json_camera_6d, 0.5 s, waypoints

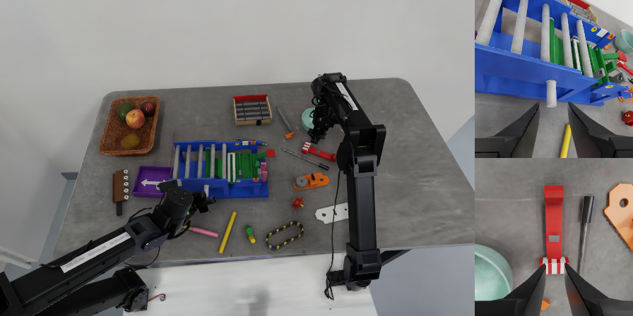R 287 -68 998, 7 61 79, -48 72 -51, 20. L -113 113 810, 28 -27 92, 90 -26 -35, 29. Camera 865, -1 -57 -82
{"right": {"position": [0.287, -0.068, 0.998], "rotation": [0.873, 0.347, -0.342, -0.482, 0.716, -0.505], "gripper": 0.020}, "left": {"position": [-0.113, 0.113, 0.810], "rotation": [-0.332, -0.928, -0.167, 0.900, -0.259, -0.350], "gripper": 0.029}}

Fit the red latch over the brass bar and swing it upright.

{"right": {"position": [0.290, -0.056, 1.010], "rotation": [0.870, 0.354, -0.343, -0.488, 0.715, -0.500], "gripper": 0.047}, "left": {"position": [-0.113, 0.113, 0.810], "rotation": [-0.332, -0.928, -0.167, 0.900, -0.258, -0.352], "gripper": 0.028}}
